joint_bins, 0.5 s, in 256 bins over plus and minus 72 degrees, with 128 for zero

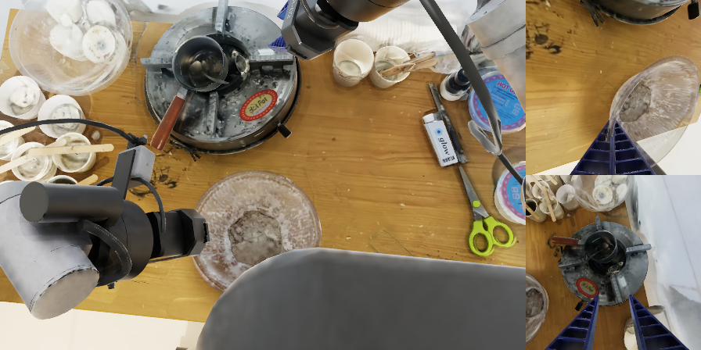R joints -68 -23 34 -72 -68 85 -122, 447 41 177, 3 51 -86, 98 -17 -7, 41. L joints 8 44 -22 -136 46 72 36, 200 114 61, 19 -46 -87, 20 -85 49, 2. Camera 137 31 868, 19 2 -98, 9 -100 0

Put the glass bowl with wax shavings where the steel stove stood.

128 128 128 128 128 128 128 103 119 121 120 134 122 131 127 0
